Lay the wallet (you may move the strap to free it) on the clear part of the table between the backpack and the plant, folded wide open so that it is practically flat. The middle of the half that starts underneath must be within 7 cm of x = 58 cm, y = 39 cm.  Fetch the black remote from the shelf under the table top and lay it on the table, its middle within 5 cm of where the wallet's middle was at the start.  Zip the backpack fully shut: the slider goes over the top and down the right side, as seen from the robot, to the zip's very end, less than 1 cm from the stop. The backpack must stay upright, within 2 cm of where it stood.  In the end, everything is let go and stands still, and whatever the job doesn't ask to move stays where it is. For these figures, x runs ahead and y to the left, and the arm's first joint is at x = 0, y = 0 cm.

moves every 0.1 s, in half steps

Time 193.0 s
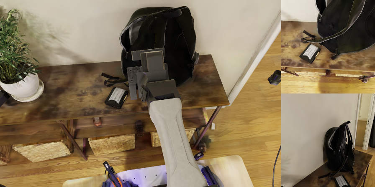C557 R506656358488571569599504514074

R515512522504506498500
R531526547510512495500
R543540566514518494500
R538548553507516493500
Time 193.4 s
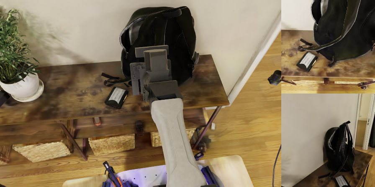C557 R509655364491566575599503510074

R541564556502518491493
R546566563504520490493
R555572574508522488500
R545564554504518490500
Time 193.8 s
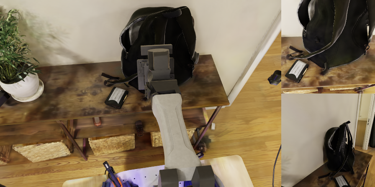C557 R514660373498562579600500502067

R547562556505520491500
R548560560508520491495
R558568571509524490495
R548568551504520490500
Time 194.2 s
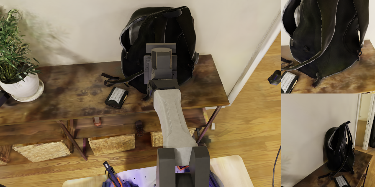C557 R520665382506556582600498494060

R548568548504520490500
R550562553507522490500
R557568565509524490500
R549566547504520493500
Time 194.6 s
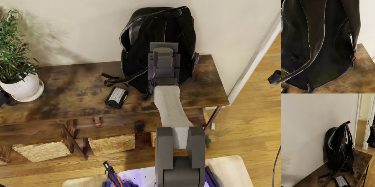C557 R525670391515551585599495486061

R549566547505522491494
R552560552508522491494
R559566563511526491500
R549560547505522494500
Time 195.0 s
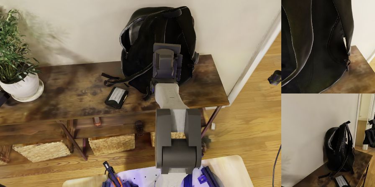C557 R530676398522547585597493479056

R551548551510522492500
R551534562515522492500
R558538576518526492500
R550542553511522494500
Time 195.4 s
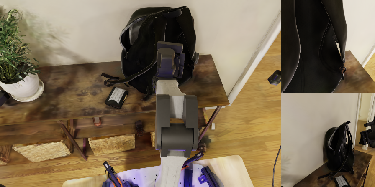C557 R537682408531540586595492469056

R549550547510522492493
R552550550510524492493
R559554566515526492500
R551552545508522494500
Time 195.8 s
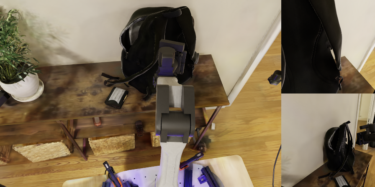C557 R542686417540533586592492461049

R552558541508524494495
R553556545508524494495
R557560562512526492500
R549560538507522495500
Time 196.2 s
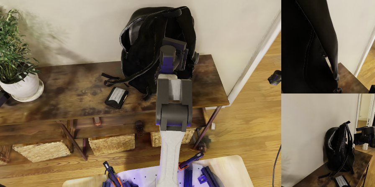C557 R547689425547526585588493453043

R553566534505522494500
R554566538505524494500
R561566555510526492500
R550566534504522496500
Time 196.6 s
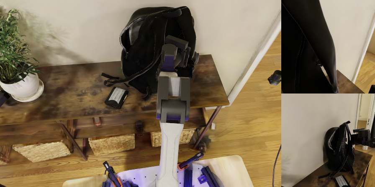C557 R554693435555517582583495445043

R546568520498518496500
R546564517494514497500
R547558526494512497496
R547562523490510496500
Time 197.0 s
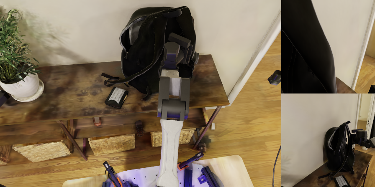C557 R559693442559511580580498441040

R545576513483508498500
R539588505477506498500
R533596500473504500500
R522596493473504500500
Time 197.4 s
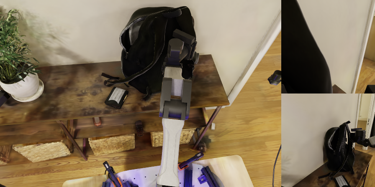C557 R564692446561508579579499439038

R517596493475502501500
R517592493475502501500
R520590496476502500500
R521590497476502500500
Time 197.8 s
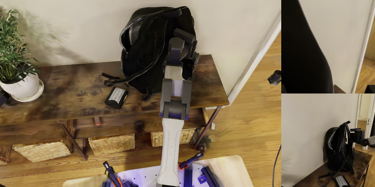C557 R565693448561509579579499439038

R522592496477502501500
R522590490477502501500
R518590486477502501500
R515588484477502501500
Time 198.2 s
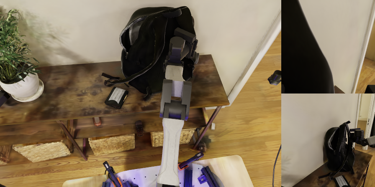C557 R566693450561509579579498439039

R515586484477502501500
R515586484477502501500
R515588484477502501500
R512580484477502501500
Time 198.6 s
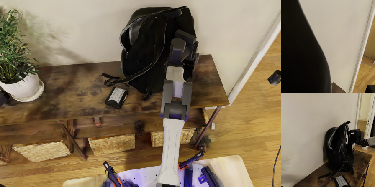C557 R568699449562513577578496438039

R504558487483500501500
R496524496492498500500
R492494503
R492482506
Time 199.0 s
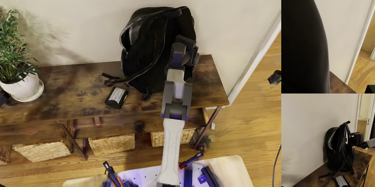C557 R569706447562519576578491438039

R495484506
R496484504
R499484504
R499484504
R500484503
R500484503
R500486503
R500486503
R500486503
R500486503
R500486503
R499488501
R499490501
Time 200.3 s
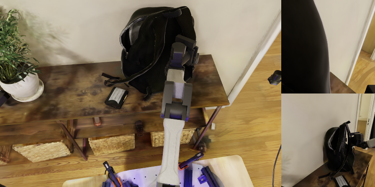C557 R569706447562518576578492438039

R500490500
R500492500
R500494500
R500494500
R500494500500500500461
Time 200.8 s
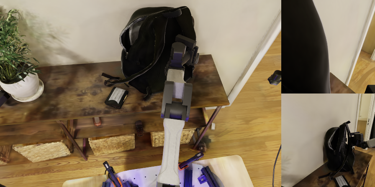C557 R569705447562518576578492438032

R500494500500500500461
R500494500500500500474
R500494500503502503484
R500494500503502503484
R500494500503502503484
R501494499
R500494500
R500496500
R500496500
R503494500
R503494500
R500496500
R500496500
R500496500
R503496500
R500496500
R500496500
hold
R501496501
R500496500
R500496500
R500496500
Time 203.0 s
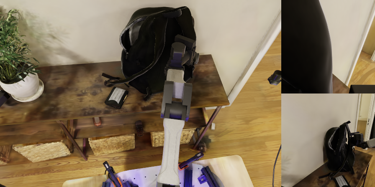C557 R568706447562518577579490439017

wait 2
R501496501
R501496501
R499496501
R499496501
hold
R501496501
R498496490503506500490
R495496479503510500490
R496494469503516500490
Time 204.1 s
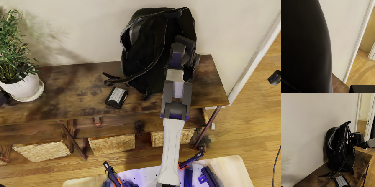C557 R568706445564519574576490436016

R496490469503518500490
R496488469504520498490
R497488468504522498490
R499486477505516497490
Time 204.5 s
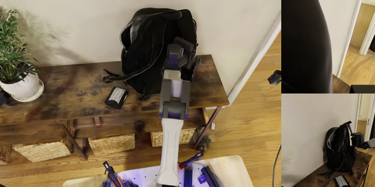C557 R568706439572520567569490428016

R499488480505516497490
R499490483504514496490
R498492482504514496490
R499492489504510496490
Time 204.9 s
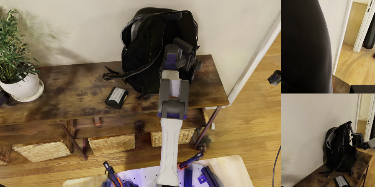C557 R567706436576520561564491424016

R499494489504510496490
R497496489504510496490
R496500486504512496490
R496502486504512496490
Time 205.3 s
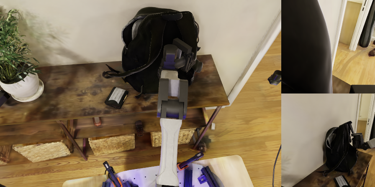C557 R567706434579520558561491421016

R495502490503508494490
R497502495503506494490
R498502496503504494490
R497502497503504494490
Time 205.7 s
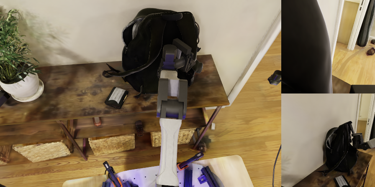C557 R567706433580520556559491419016

R497502497503504494490
R497502497503504494490
R499502499503502494490
hold
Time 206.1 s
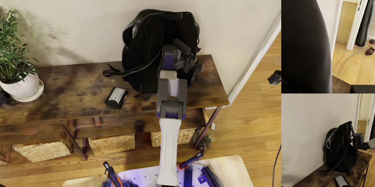C557 R567706433581519555557492419016

hold
hold
R499500504
R499500504
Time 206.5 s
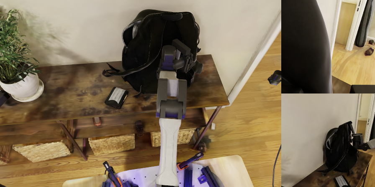C557 R567706432582518555557492418016

R497502503500498497522
R496504502500498497522
R487502496500498497521
R478524486484494499500
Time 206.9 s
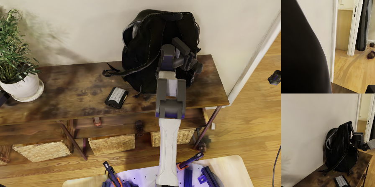C557 R566700434583510555555502416039

R463538467473494500500
R448538453467492500500
R441526447467492500500
R438512449472492499500
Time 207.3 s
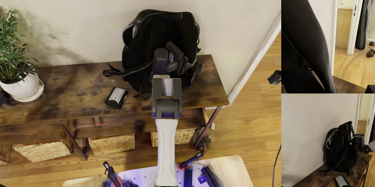C557 R558702428583511555555501416039

R441506447473488500504
R443510441472486501500
R445516432468472503510
R447518428465460506507
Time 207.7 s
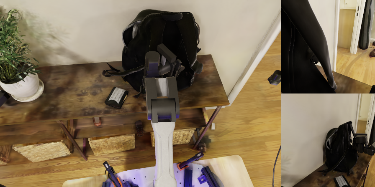C557 R548697420580512559559502419047

R457524446466462505505
R452522452468454509506
R441526449467446510506
R445540451464450508500
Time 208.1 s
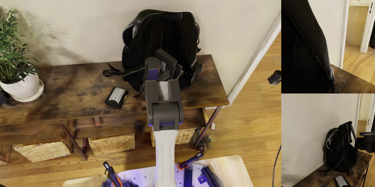C557 R544693412572515568568503427056

R438538449464446508506
R431538446465442509506
R439550445462448506505
R433546443462446506507
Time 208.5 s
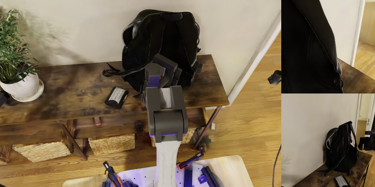C557 R537689405556519581581505442063

R426546439464440508507
R436556440461448505500
R429564444461444505500
R422574446459438504500
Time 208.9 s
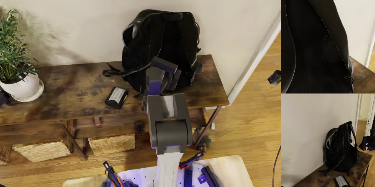C557 R530686400539522589590509458070

R413594441453430504500
R411602444452426503500
R408606452452426500500
R410614454453424498500
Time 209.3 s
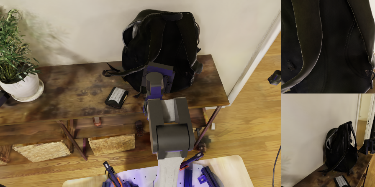C557 R519690399514527595598511483070

R410622451452424497500
R434620448453440495500
R433632445450440496500
R452632446452454494500
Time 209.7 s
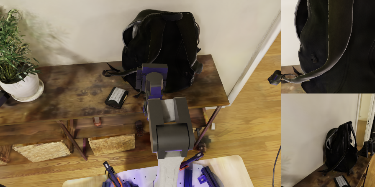C557 R510691399494528596599511503070

R445642445449448494500
R438642447450440496500
R448630450453448495500
R446634452452444497500
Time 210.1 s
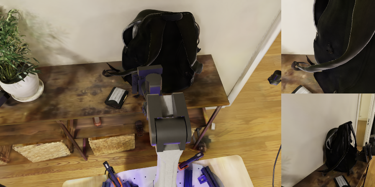C557 R502698399475533591597512522070

R445638453450442496500
R456630453452450497500
R458644454450458496500
R472632445452468497500
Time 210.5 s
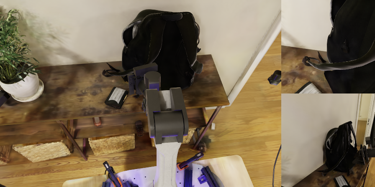C557 R496703402461535585592512537070

R471638455452470497500
R469640453452472497500
R473628452455474497500
R475628448455474497500
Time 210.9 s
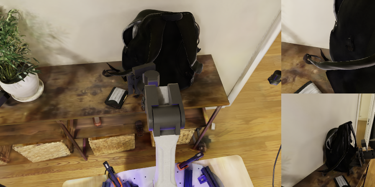C557 R494709406458537583591514540070

R473624446455474497500
R473624452455474497500
R475624448455476497500
R478622440455476497500
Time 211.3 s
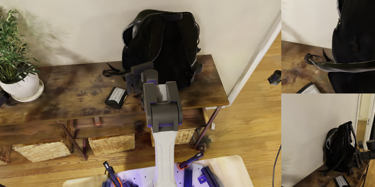C557 R492712409455537581589515543070

R481622437455476497500
R481620440455476497500
R481618440455478497500
R483616439456478495500
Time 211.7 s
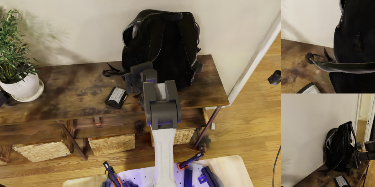C557 R490714411453537580588515545070

R485614433456480495500
R486610431456480495500
R488608430456480495500
R489606431456480495500
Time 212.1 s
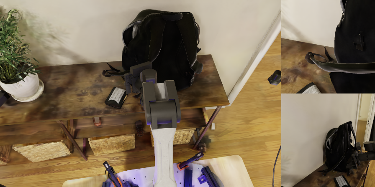C557 R490715411452537580588516545070

R489606431456480495500
R491606430456480495500
R492602428456484495500
R497582435460488496500
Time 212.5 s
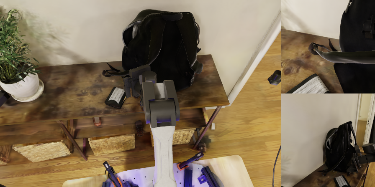C557 R489721408449542575585517549070

R500556449469492499500
R502540462474496499500
R503532470480500498500
R503526476483502498500
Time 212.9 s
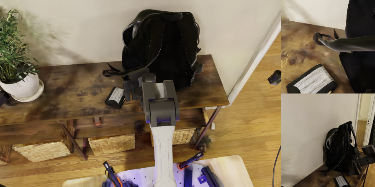C557 R487725404446548569583521551070

R505520483487502499500
R506514487490502499500
R504508493494502500500
R503502497
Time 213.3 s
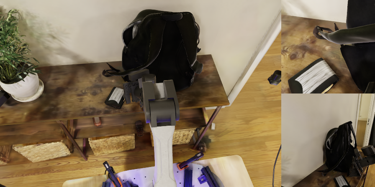C557 R488728402446552566583523550070

hold
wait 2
R490510518500506503500
R476520532500508506500
R467530548500512508500
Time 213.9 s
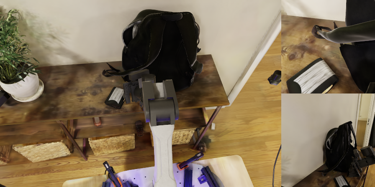C557 R487731404446553566584525548070

R459530555502514510500
R458526556505516510500
R463518556508516510500
R477504549510514507500
